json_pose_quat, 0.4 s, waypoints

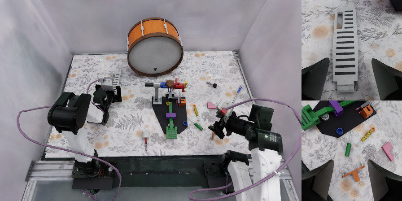R 172 -241 163, 59 61 -53, 77 -62 15, 60. L 424 259 41, 96 -9 -28, -10 -100 -2, 77. Camera -126 23 853, 51 2 -86, 0 -100 -2
{"right": {"position": [0.172, -0.241, 0.163], "rotation": [0.147, -0.772, -0.410, -0.462], "gripper": 0.060}, "left": {"position": [0.424, 0.259, 0.041], "rotation": [0.021, 0.799, -0.045, 0.599], "gripper": 0.077}}

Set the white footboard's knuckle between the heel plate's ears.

{"right": {"position": [0.176, -0.240, 0.159], "rotation": [0.157, -0.774, -0.401, -0.464]}, "left": {"position": [0.442, 0.266, 0.034], "rotation": [0.026, 0.791, -0.029, 0.611], "gripper": 0.078}}
